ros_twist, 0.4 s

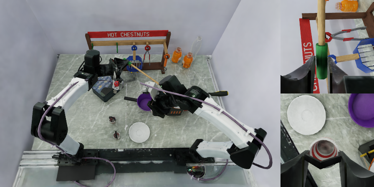R 175 -88 230, 26 54 -80, 90 -43 1, 39. L 406 56 291, 30 -93 -22, -18 17 -97, 15. Camera -175 17 953, 52 -4 -85, -2 -100 3

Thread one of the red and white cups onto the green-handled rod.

right_twist: {linear: {x: 0.072, y: -0.117, z: 0.046}, angular: {x: 0.03, y: 0.00, z: -0.42}}
right_gripper: {position: 0.026}
left_twist: {linear: {x: 0.000, y: -0.003, z: 0.005}, angular: {x: -0.01, y: -0.02, z: -0.01}}
left_gripper: {position: 0.000}
